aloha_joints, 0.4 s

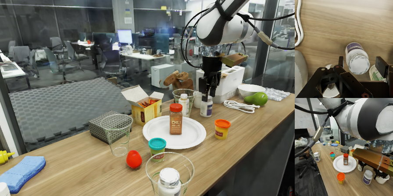R joints -17 30 -6 -105 4 135 -25, 597 -251 83, 0 0 -100, 1 100 0, 59. Camera 298 433 368, 64 -68 -37, -74 -67 -4
[-0.305, 0.525, -0.104, -1.828, 0.063, 2.355, -0.436, 0.71]

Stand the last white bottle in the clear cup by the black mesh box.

[-0.305, 0.539, -0.102, -1.807, 0.065, 2.349, -0.436, 0.71]
